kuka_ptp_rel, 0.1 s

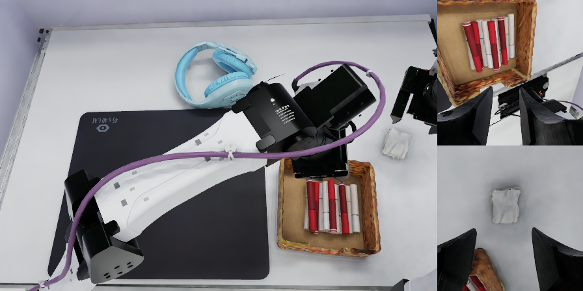R joints -13 103 80 -45 5 9, 379 -396 104, 36 -17 -92, -37 -93 3, 69. L joints -61 129 134 -63 1 -58, 233 -182 182, 24 -47 -85, -12 -88 46, 31. Camera 10 -17 737, 44 5 -89, 2 -100 -4

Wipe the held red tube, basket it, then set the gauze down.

R: PTP_REL {A1 0.07, A2 0.10, A3 0.24, A4 -0.41, A5 0.03, A6 0.07}
R: GRIP(69.7)
L: GRIP(31.1)
